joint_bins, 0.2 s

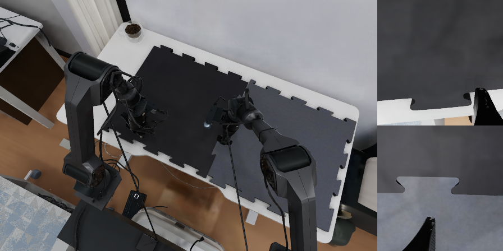R joints 37 142 -101 3 52 -54, 352 -6 89, -3 3 -100, 100 3 -3, 88. L joints 0 122 -38 9 18 -2, 218 309 61, -15 2 -99, -14 -99 0, 26. Camera 6 -2 964, 33 15 -93, 41 -91 0

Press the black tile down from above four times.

128 128 128 128 128 128 224 118 131 123 124 130 127 53
